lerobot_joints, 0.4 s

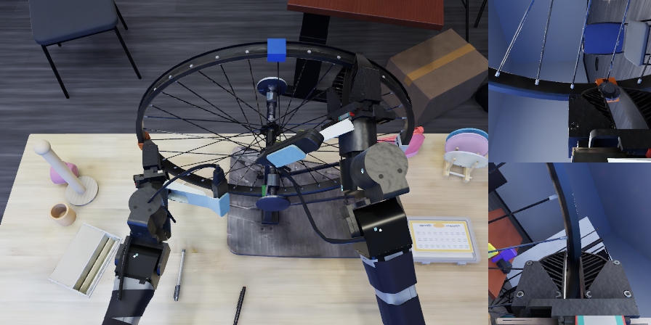R joints 17 96 126 -12 16 -71, 458 -150 631, 95 2 30, -26 -41 87, 17. L joints -11 73 66 2 -20 89, 447 228 377, 98 17 -8, -8 1 -100, 28. Camera 7 1 1117, 48 3 -88, 2 -100 -3
{"right_j1.pos": 17.5, "right_j2.pos": 95.8, "right_j3.pos": 125.5, "right_j4.pos": -12.4, "right_j5.pos": 15.8, "right_j6.pos": -70.8, "right_grip.pos": 18, "left_j1.pos": -10.6, "left_j2.pos": 73.0, "left_j3.pos": 66.5, "left_j4.pos": 1.9, "left_j5.pos": -20.3, "left_j6.pos": 88.8, "left_grip.pos": 29}

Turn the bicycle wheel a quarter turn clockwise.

{"right_j1.pos": 17.3, "right_j2.pos": 95.7, "right_j3.pos": 125.0, "right_j4.pos": -12.0, "right_j5.pos": 16.4, "right_j6.pos": -69.9, "right_grip.pos": 14, "left_j1.pos": -10.4, "left_j2.pos": 73.6, "left_j3.pos": 49.8, "left_j4.pos": 41.2, "left_j5.pos": -19.8, "left_j6.pos": 93.8, "left_grip.pos": 23}
